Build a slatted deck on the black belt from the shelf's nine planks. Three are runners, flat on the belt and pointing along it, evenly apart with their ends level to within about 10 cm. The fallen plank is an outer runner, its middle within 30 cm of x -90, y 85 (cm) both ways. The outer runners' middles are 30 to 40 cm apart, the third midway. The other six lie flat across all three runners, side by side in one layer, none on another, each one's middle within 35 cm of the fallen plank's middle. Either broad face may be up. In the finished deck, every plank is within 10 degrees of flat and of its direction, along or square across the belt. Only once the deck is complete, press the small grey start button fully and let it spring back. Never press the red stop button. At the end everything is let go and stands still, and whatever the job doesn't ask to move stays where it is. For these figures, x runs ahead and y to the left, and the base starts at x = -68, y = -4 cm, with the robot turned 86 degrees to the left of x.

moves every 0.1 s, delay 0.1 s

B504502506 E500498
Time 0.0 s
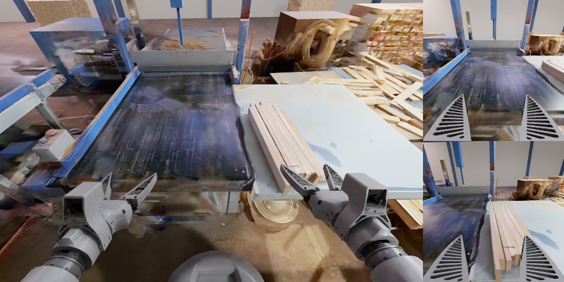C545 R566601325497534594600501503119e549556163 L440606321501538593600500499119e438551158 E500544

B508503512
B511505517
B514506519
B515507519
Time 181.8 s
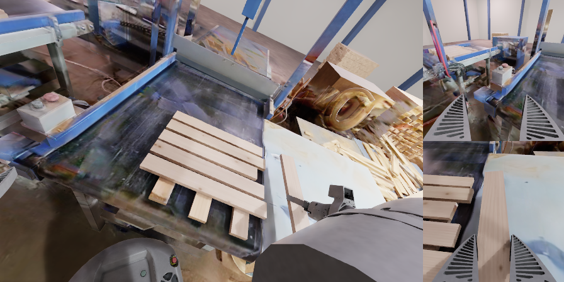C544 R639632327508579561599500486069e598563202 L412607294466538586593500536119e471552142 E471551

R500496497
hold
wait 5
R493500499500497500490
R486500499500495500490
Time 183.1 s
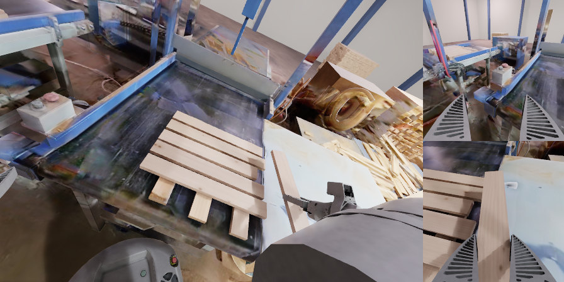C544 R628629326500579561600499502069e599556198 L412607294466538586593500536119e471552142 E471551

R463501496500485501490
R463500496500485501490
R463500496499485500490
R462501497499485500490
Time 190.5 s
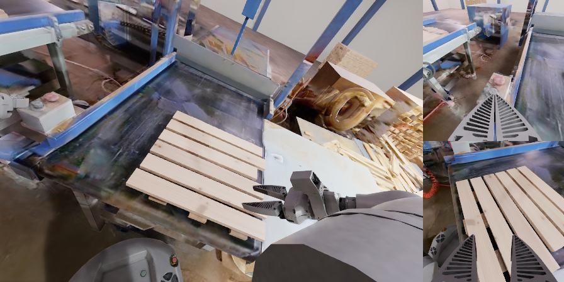C544 R575619314451579537560499580074e609536199 L397613354490563577599500513000e396579213 E471551

R505500497 L497499506e484480502
R505500497 L491498506
R505500497499501500500 L495499506
R505500497 L497499506499501500500e488482503
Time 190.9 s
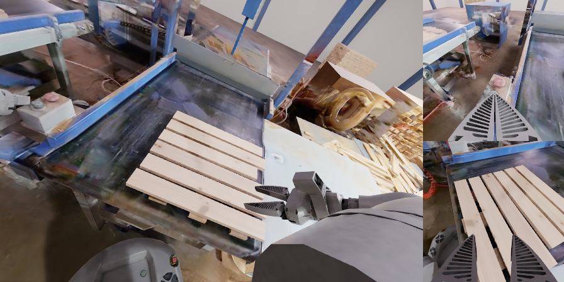C544 R576619314452579538561499579074e609536198 L396613357491564576599500512000e392574214 E471551

R504499497 L498498504e485478500
R502500498 L492496502
R500500498 L496499501
R500500498
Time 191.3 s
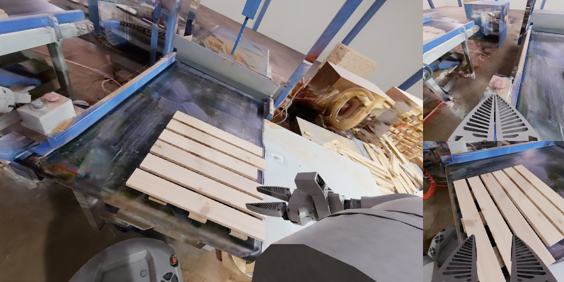C544 R578619314452579538561499579074e608535198 L396613358492565576599500511000e388569215 E471551

R500500498
R500500498
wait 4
L499501502
L499502504
L499500503
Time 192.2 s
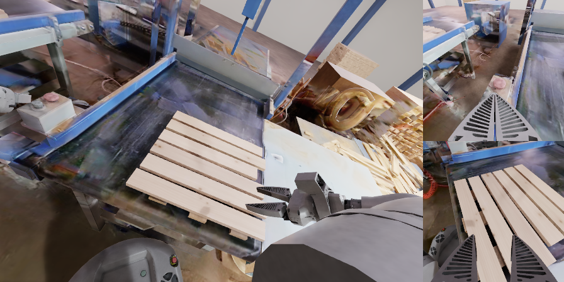C544 R578619314452579538561500579074e609535198 L395614358491565576599500511000e388568215 E471551

L499500503e491485499
L499501504e490482499
L493500505
L497500505
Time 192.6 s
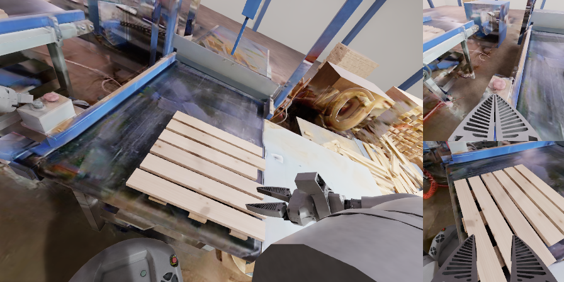C544 R578619314452579538561500579074e609535198 L396614360492565576599499511000e386565215 E471551

L499501504
L499501505
L500502506e496493503
L500501505e496492502
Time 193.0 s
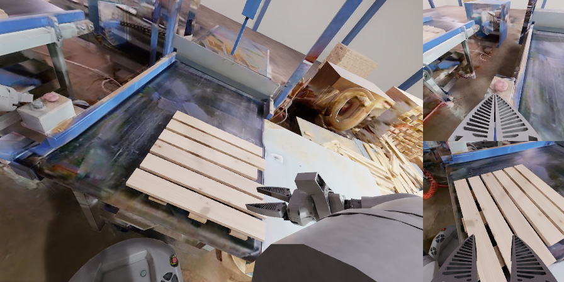C544 R578619314452579538561500579074e609535198 L395615361491565576599500511000e385564217 E471551

L497500504
L500502504
L499503504
L500502504
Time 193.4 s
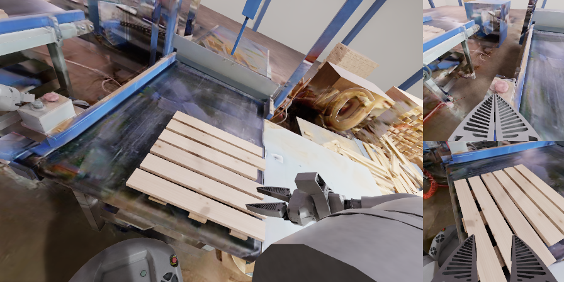C544 R578619314452579538561500579074e609535198 L394616363491565576599500512000e385562218 E471551

L501503503
L501504502
L501503501
L501504501
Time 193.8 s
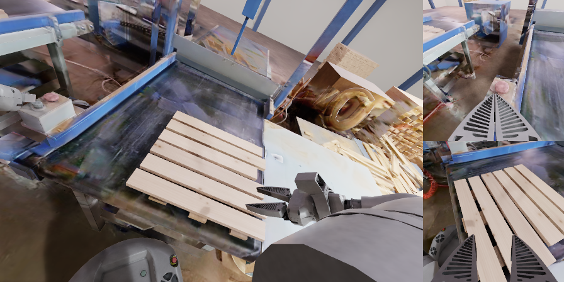C544 R578619314452579538561500579074e609535198 L394617364491565576599500512000e385563218 E471551

L501506500
L501505500
L502506499
L502506499
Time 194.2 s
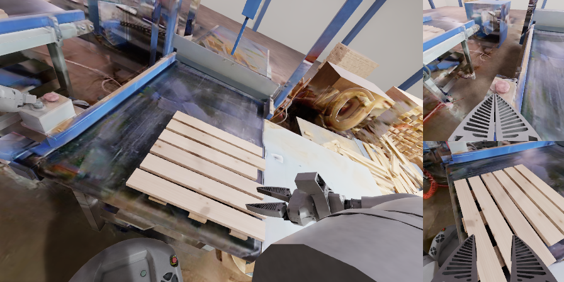C544 R578619314452579538561500579074e609535198 L394619364491565576599500512000e385563218 E471551

L502506499
L501506500
L501507500
L501506499
